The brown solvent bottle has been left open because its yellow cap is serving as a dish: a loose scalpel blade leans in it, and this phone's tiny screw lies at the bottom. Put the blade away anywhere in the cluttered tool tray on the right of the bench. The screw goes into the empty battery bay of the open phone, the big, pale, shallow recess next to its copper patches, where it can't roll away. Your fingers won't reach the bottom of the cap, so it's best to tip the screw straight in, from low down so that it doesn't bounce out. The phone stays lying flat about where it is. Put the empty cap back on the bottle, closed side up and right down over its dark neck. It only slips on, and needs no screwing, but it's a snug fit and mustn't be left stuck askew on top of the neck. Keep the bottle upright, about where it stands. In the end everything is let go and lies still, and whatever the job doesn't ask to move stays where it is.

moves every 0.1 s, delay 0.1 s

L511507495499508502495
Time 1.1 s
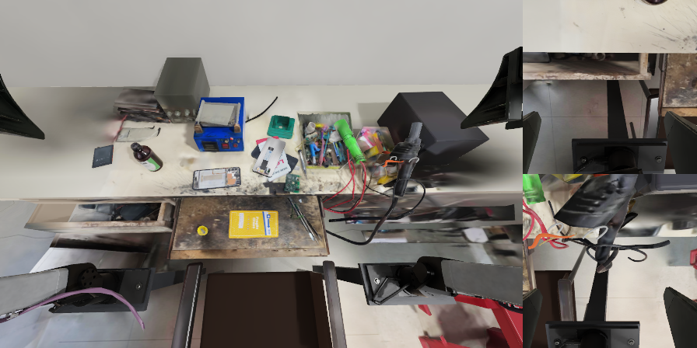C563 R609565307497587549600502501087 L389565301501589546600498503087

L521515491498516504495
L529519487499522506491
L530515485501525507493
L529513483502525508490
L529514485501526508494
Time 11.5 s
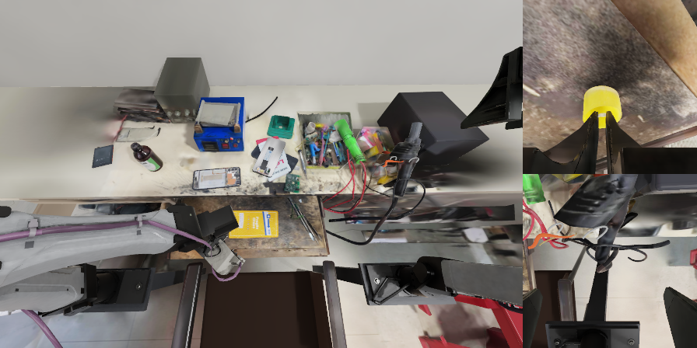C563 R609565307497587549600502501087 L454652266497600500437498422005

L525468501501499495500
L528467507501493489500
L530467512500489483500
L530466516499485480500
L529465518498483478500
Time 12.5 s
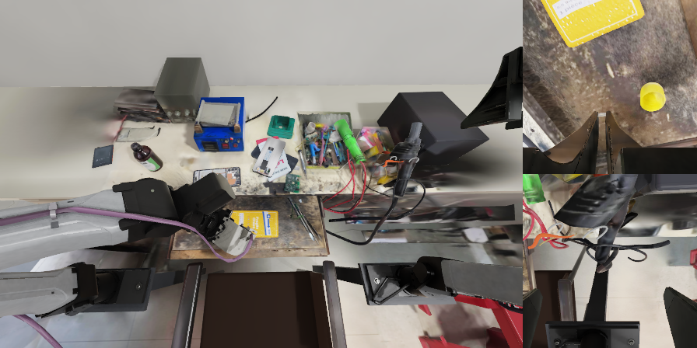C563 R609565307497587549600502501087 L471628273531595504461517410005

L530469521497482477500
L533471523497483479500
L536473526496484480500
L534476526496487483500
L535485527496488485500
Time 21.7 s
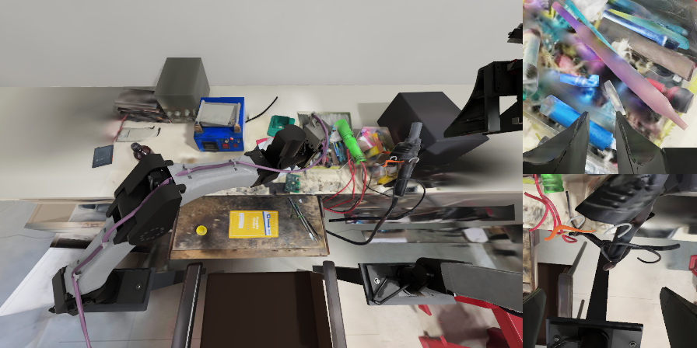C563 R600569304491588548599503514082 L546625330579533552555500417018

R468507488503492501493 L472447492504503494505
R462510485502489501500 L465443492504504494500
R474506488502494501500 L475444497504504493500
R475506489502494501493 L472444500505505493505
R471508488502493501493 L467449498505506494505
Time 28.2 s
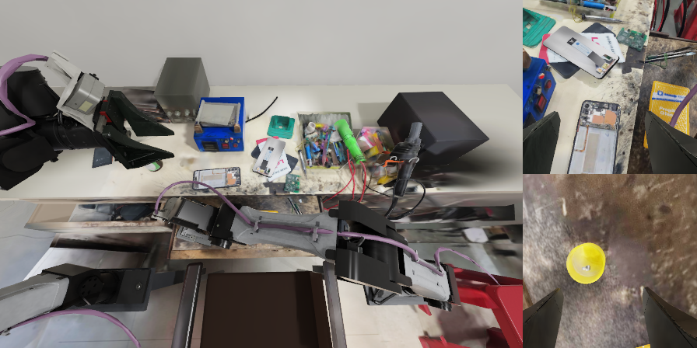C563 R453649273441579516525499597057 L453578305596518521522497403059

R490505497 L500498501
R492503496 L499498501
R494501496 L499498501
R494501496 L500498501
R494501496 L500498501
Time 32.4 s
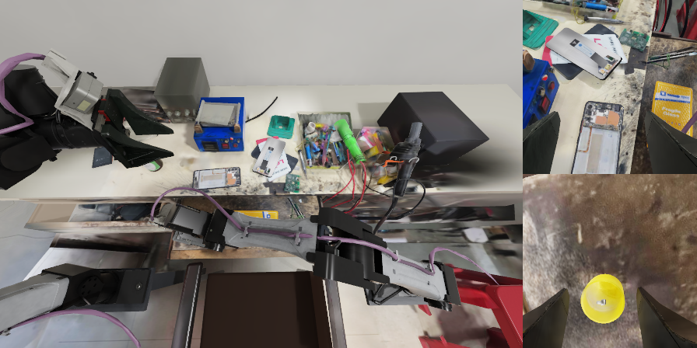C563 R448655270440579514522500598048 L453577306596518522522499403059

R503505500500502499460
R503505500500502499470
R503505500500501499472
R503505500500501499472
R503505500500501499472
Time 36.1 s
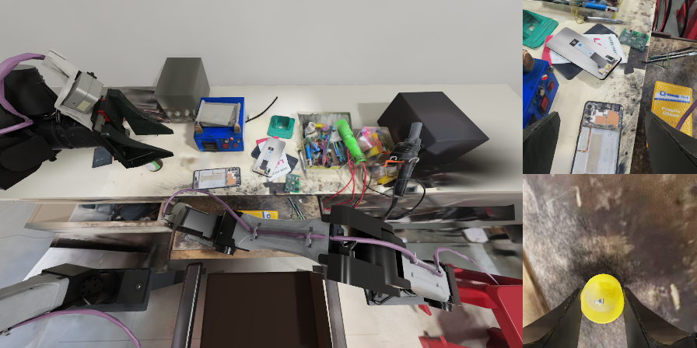C563 R456652267440579514534509594029 L453577306596518522522498403060

R502438516491513518490
R507445518489515519490
R516451519486517518490
R517449521485518518490
R517446521485518519490
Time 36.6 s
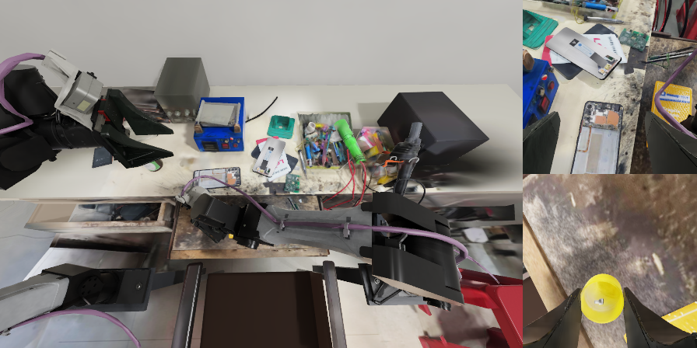C563 R461643271431570517546526585029 L453577306596518522522498403060

R516445520485517520490
R517446520486517521490
R517449519486517520490
R519451519485517519490
R519451519485517520490
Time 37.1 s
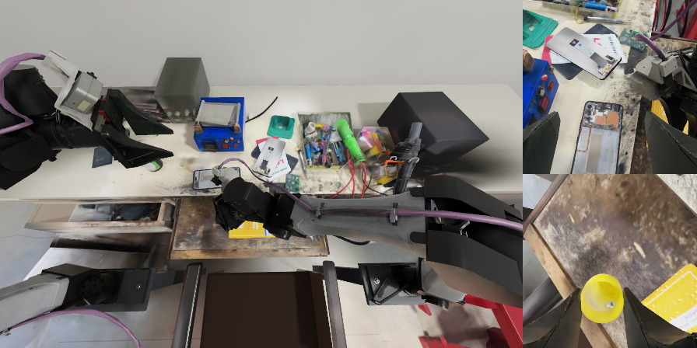C563 R470633278423559523557549566029 L453577306596518522522498403060

R519450520485518520490
R519451520486518520490
R517453519487516519490 L504510490
R516455519488515517490 L508521479
R514458517490513515490 L509530473
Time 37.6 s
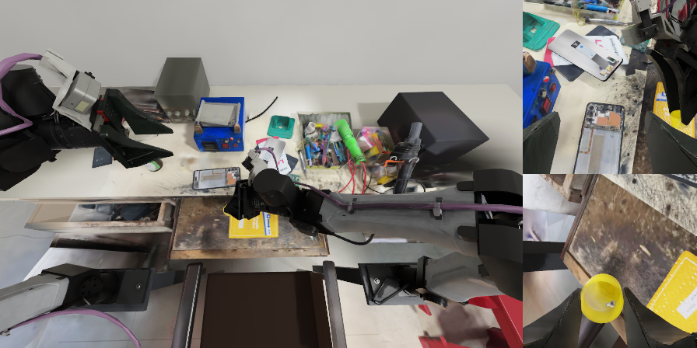C563 R478625283418549531558570541029 L453577305596516522522501403060

R508457518491513516490 L511538471495500501500
R503455519492513516490 L511541472494499501500
R502457519493513515490 L511540473494499501500
R499455522493514515490 L516540476494498502500
R496454523493515515490 L519540480495498502500
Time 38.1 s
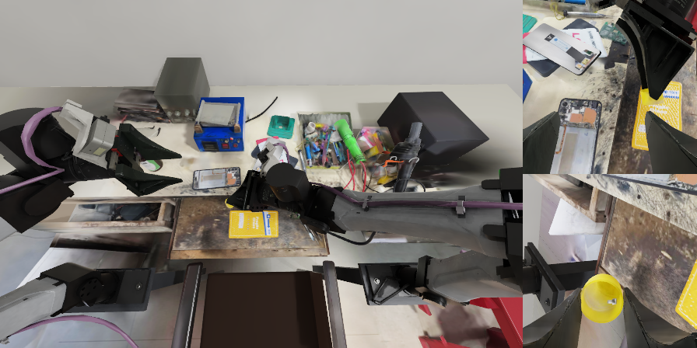C563 R480618287417543536553582522029 L457587293597515520520503402060

R494453525494515515490 L520539483494497502500
R494454522497512513490 L511531490493496502500
R494455520501508511490 L512526497493496502500
R495458517503505510490 L514524502495496502500
R496460515504504509490 L516527501494497503500
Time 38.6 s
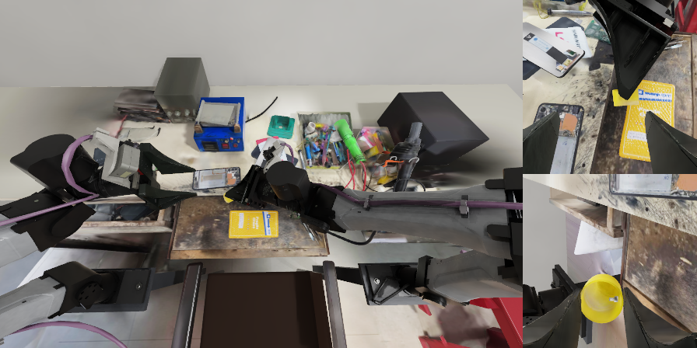C563 R479616289419542542549587507029 L465593289597513520520504402060

R496461515505503508490 L513528501493497504500
R497461515505503508490 L510525501493497503500
R497461515505503508490 L509522501494497503500
R497461514505503508490 L508521499495498503500
R496461514505503508490 L509520499496498503500
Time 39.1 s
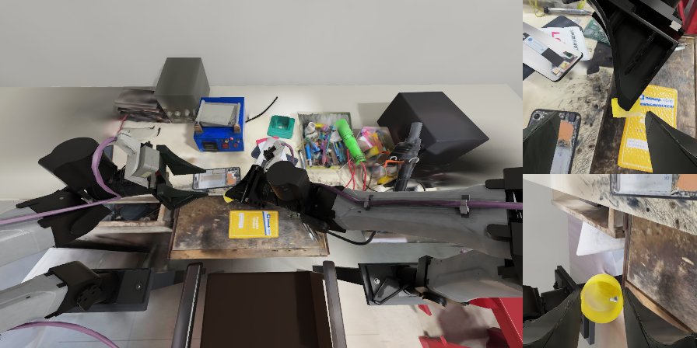C563 R479616289419542542549587506029 L468597290597515521521502402060

R496461514506503507490 L509519500496498502500
R496461514506503507490 L507518500496498502500
R496461514506503508490 L504517499495498502500
R496461514506502508490 L503516498496499502500
R496461513505502507490 L502515497496499502500
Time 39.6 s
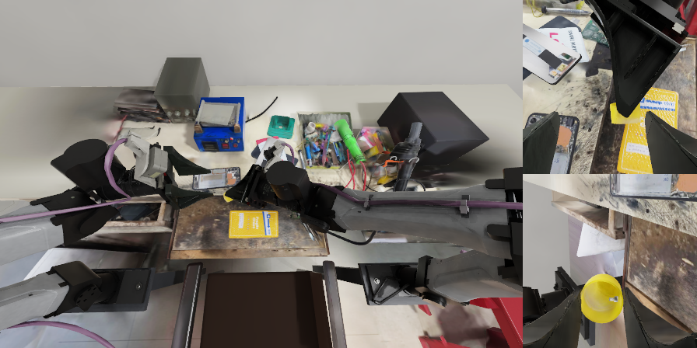C563 R480616290420542542548587506029 L471599291597515521521502402060

R496462513505502507490 L502515496496499503500
R496462513505502507490 L502515496496499503500
R496461513505502508490 L502515496496499502500
R496461513505502508490 L502514497497499502500
R496461513505502508490 L501514497496499502500
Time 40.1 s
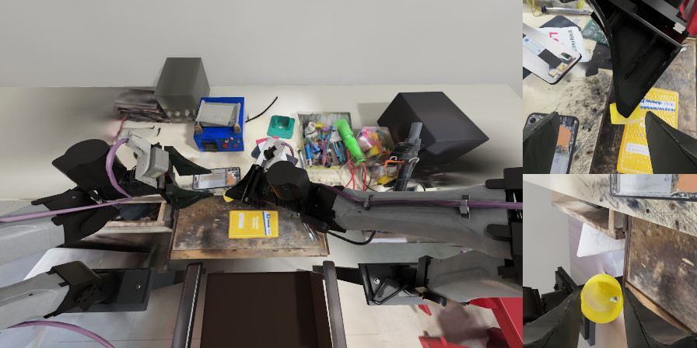C563 R480616290420542542549587506029 L471599291597515521521501402060

R496461513506502507490 L501515496496499503500
R496461513506502507490 L501515496496499503500
R497466511505502507490 L501514497496499502500
R498472509504502505490 L502513497497499502500
R499474509504502505490 L502513496497499502500
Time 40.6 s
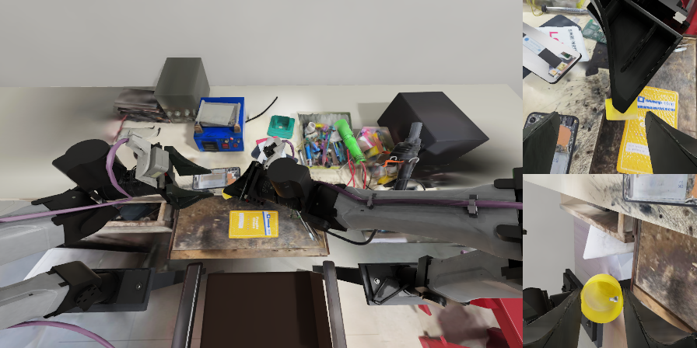C563 R479612291419539543546588507029 L471599291597515521521501402060

R499475509504502505490 L502514497497499502500
R499475509504502505490 L501514497497499502500
R499475509504502505490 L501514496497499502500
R499475509504502504490 L501514496496499502500
R499475509504502504490 L501514496496499502500
R498477508504501504490 L501514496496500502500
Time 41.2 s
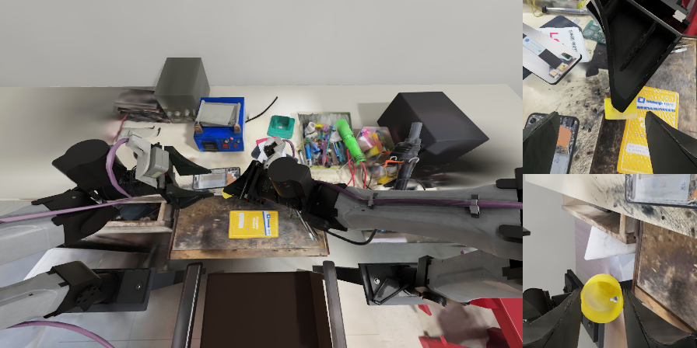C563 R479611291419538544545589507029 L471599291597515521521501402060

R499481507503501503490 L501514496497499502500
R499483506503501503490 L501514497497499502500
R499483506503501503490 L501514497497499503500
R499483506503501503490 L501514497497499503500
R499483505503501503490 L501514497497499502500
R499483505503501503490 L501513497497499502500
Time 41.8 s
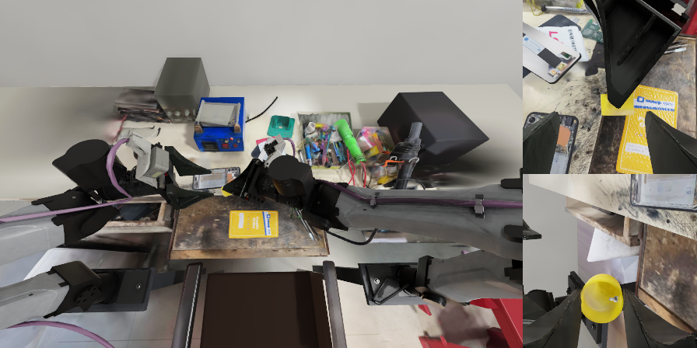C563 R479610292419537545545589507029 L471599291596515521521501402060

R498485505502501503490 L501513497497499502500
R498487505502500502490 L501514497497499502500
R498488505 L501514497497499502500
R499489504 L501514497497499502500
R499491502 L501514497497499502500
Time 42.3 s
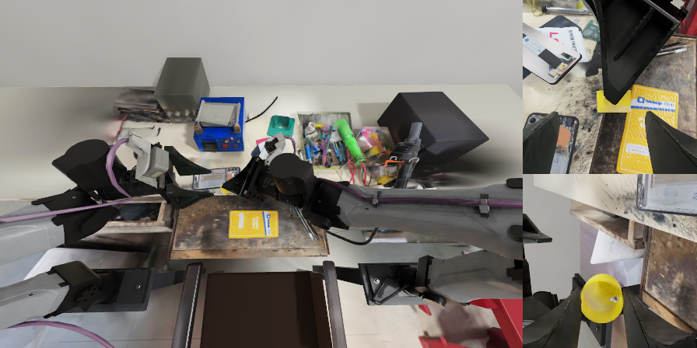C563 R479608293418536545544590508029 L471599291597515521521501402060

R499491502 L501514497497499502500
R499491502 L501514496496499503500
R499491502 L501513496496500502500
R499491502 L500513496497500502500
R499491502 L500513497497500502500
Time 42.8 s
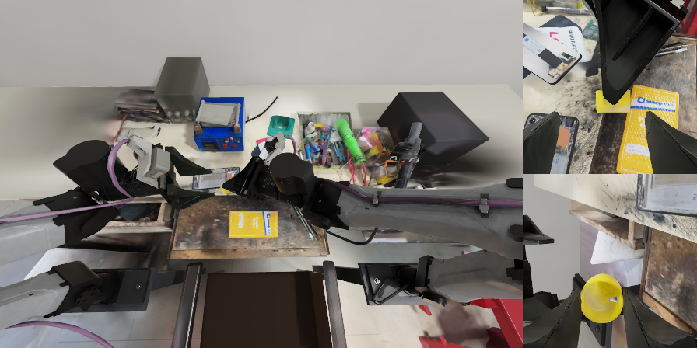C563 R479608293418536545544590508029 L471599291596515522522501402060

R499491501 L500513497497499502500
R499493500 L500513497497499502500
R500497500 L500513497497499502500
L500512497497500502500
L500512497497500502500
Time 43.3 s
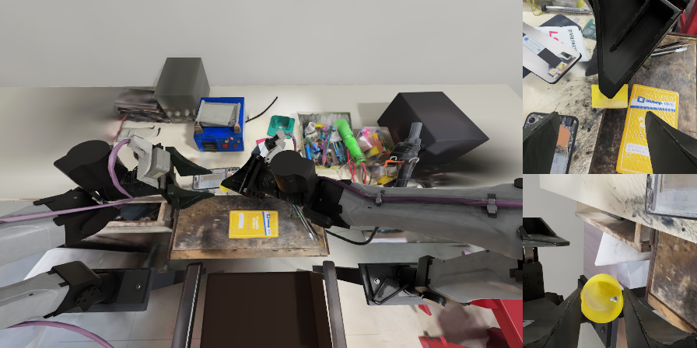C563 R478606293418534546542590508029 L471599291596515522522501402060

L500512497497500502500
L506514498497499502500
L511516498497499502500
L510514498497499502500
L508512499497499502495
L508509501498499501495
L510508501
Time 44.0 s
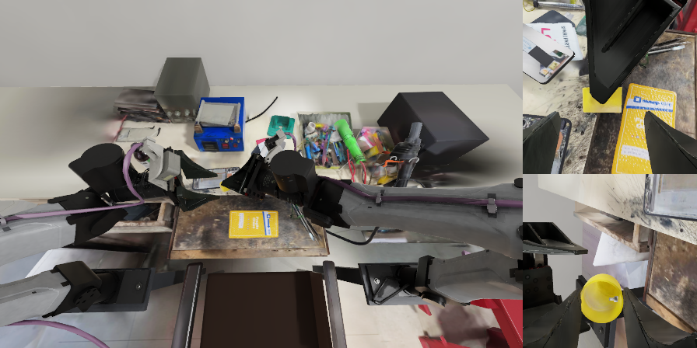C563 R478606293418535546543590509029 L475602290596517520521500402057

L508505501
L508504502499499501491
L509502503500499500491
L510501504500499500494
L510499504
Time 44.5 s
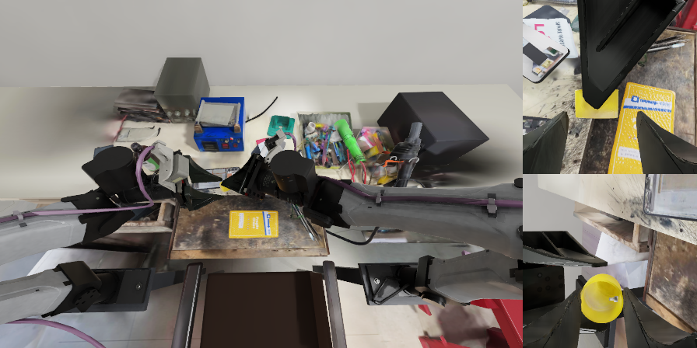C563 R478606293418535546543590509029 L477606290596519520521498402047

L508497504
L506496504
L505496504
L505496503
L505496503
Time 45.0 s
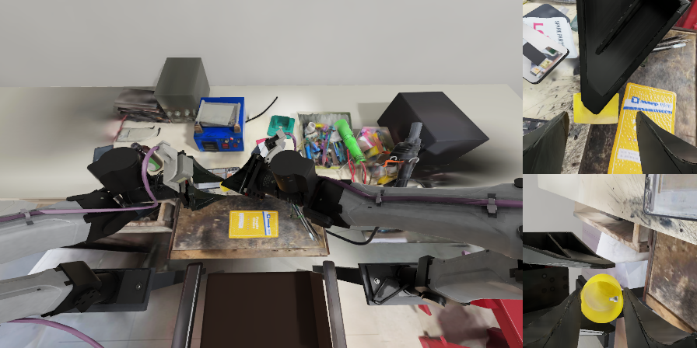C563 R478606293418535546543590509029 L478606290596519521521498402047

L505495503
L504495503
L505495503
L505495503
L504496503
L504496503
L504496503
L504496503
L504496503
L504496503
L504496503
L504496502
L503498501
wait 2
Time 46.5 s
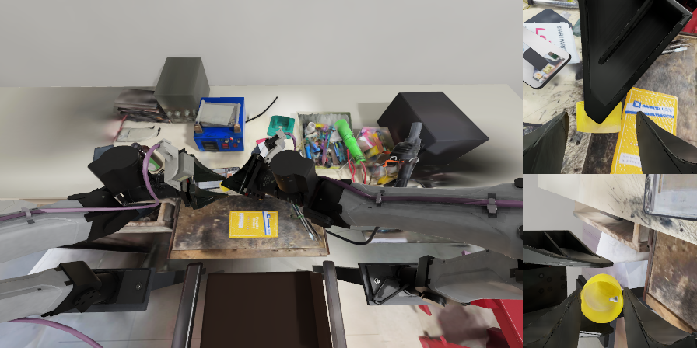C563 R478606293418535546543590509029 L479605291596518521522499402047

hold
L500499500500500500460
L500499500500500500460
L501499500500500500472
L500499500500500500472
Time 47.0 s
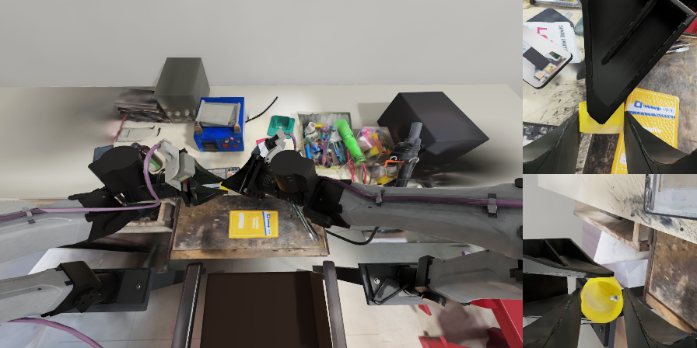C563 R478606293418535545543590509029 L479605291596519522522499403029

L500499500500500500472
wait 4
R500500500500500500528
R500500500500500500528
R500500500500500500524
hold
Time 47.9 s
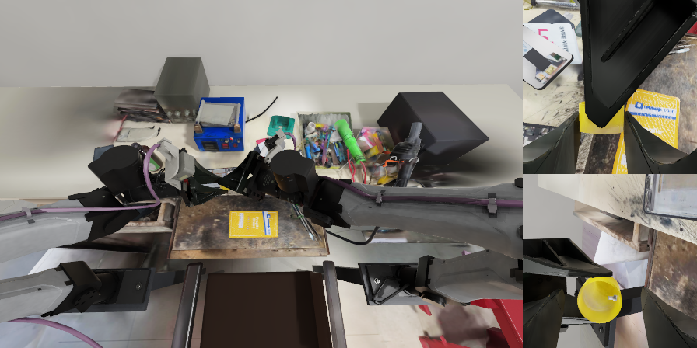C563 R479606293418535545543590509055 L479605291596518522522499403029

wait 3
R512494503
R526487507
R537484510
R530495505
R522507511498499499500 L486502504
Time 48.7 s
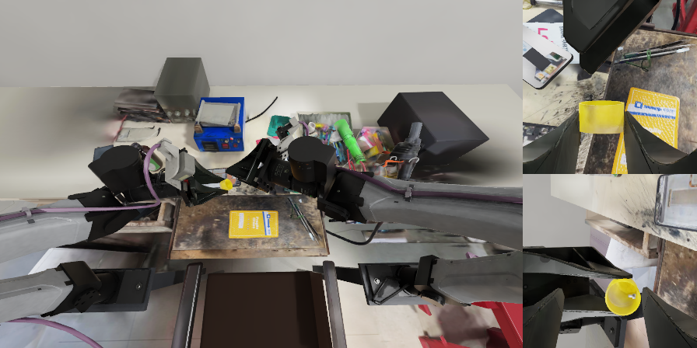C563 R485597298418531548540591510055 L479605291596519522522499403029

R518514518497498500500 L471504507
R521513528497499501500 L459505509
R515515518497498500500 L469506502
R510517518496497500500 L475513503500504502490
R506516523496496501500 L476520508500505504490
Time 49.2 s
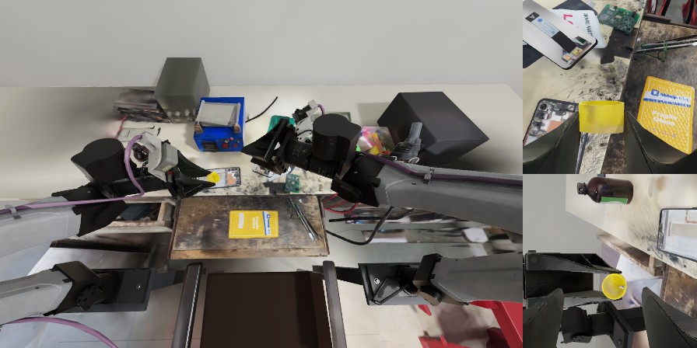C563 R493593308417525550534593509055 L469605296595519525526498403029

R507515534496498503500 L471525518500503505490
R503513526496498502500 L480519514501504503490
R502510525496497503500 L482515517503504502490
R502508528496497505500 L480516520503505503490
R505508537496498506500 L474521525501503504490
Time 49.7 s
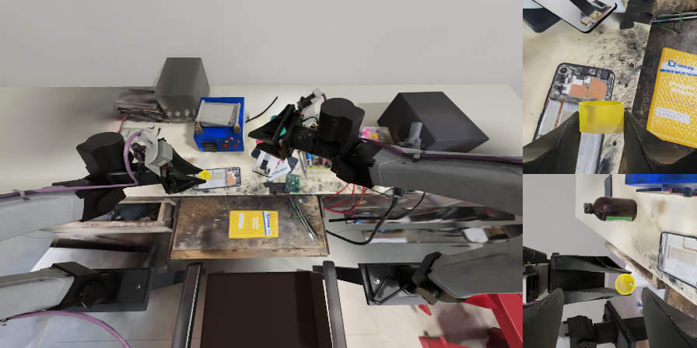C563 R497591322416520550528595510055 L460614304593526525527495404029

R504513526495498503500 L481515517503504502490
R501514526494498503500 L490516510504505502490
R498512530495498505500 L495521504503505503490
R499513537495498505500 L495527503501503504490
R500517528494499503500 L495522502501502503490
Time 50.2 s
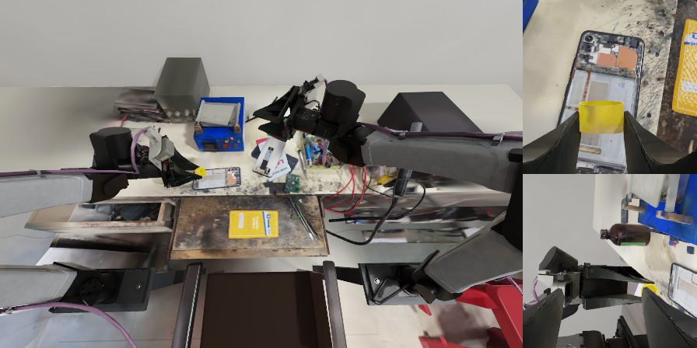C563 R499589335415514551522597509055 L455621309592531523525497403029

R496519523494498503500 L495513502
R492519519495498502500 L496507502
R492520520495498502500 L496505502
R495521518495499501500 L496505502
R496521515495499501500 L496505502
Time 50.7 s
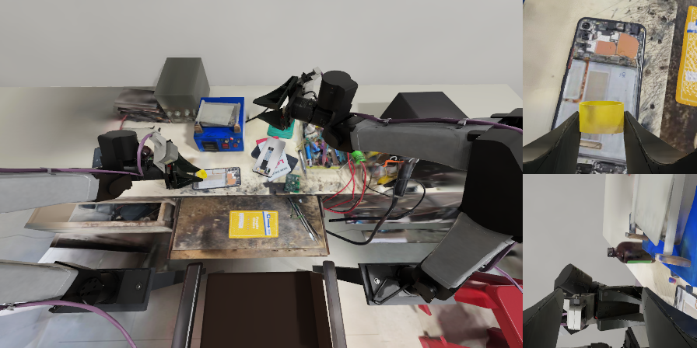C563 R498590345414511551517598508055 L455624309592532522524498403029

R496520512495499501500 L496505502
R496520511495499500500 L496503502
R496520511495499500500 L498501501
R497521511496499500500
R497523511495499500500
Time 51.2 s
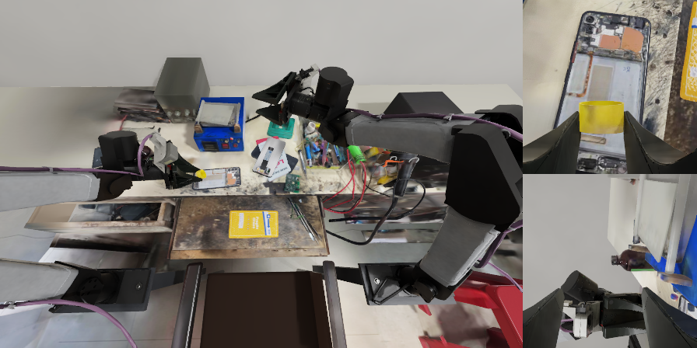C563 R497589349414509550515599508055 L454625309592533523525498403029

R497524508495499499500
R498522505495499499500
R498521503495499499500
R498521503495500499500
R498522503495500499500
R498522503495500499500
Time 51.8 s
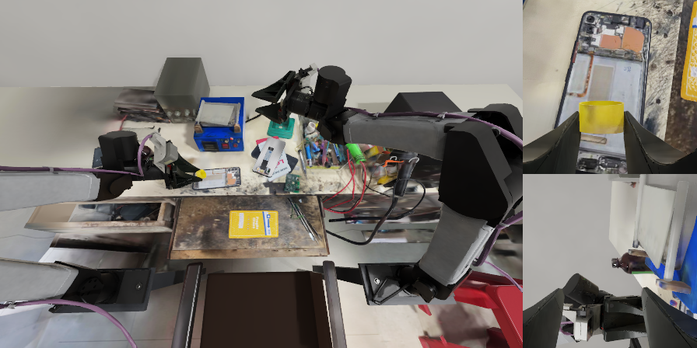C563 R497590351414509550514599507055 L454626309592533523524498403029

R498522503496500499500
R498522503496500498500
R498522503496500498500
R498522503496500498500
R498522503496500498500
R498522503496500498500
R498522503496500498500
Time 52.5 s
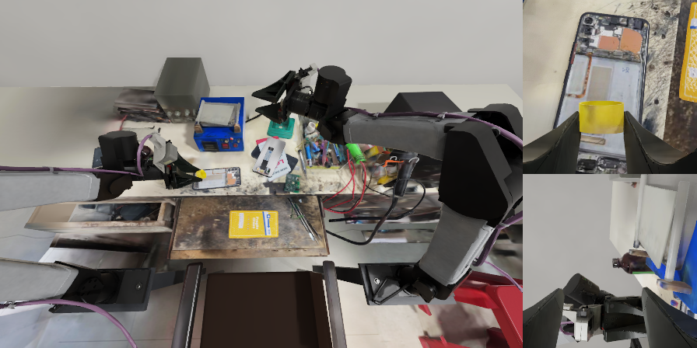C563 R497590351414509550514599507055 L454625309592532522524498403029

R499520503496500499500
R499513502
R500505501
hold
hold
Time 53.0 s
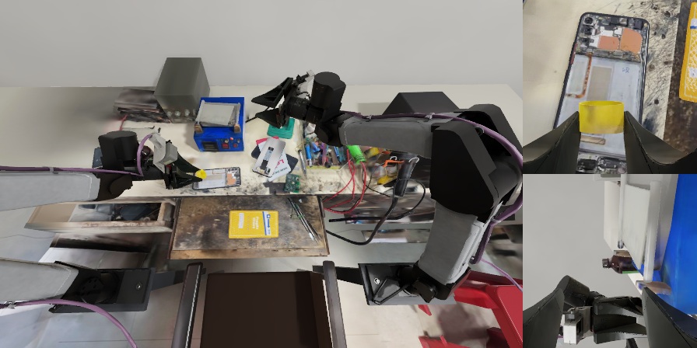C563 R497595351414512550516599504055 L454625309592532522524498403029

hold
L502505501498500507490
L505509502497500513490
L507508507499500518490
L509507510501500521490
L506505510502500522490
L504505509502499523490
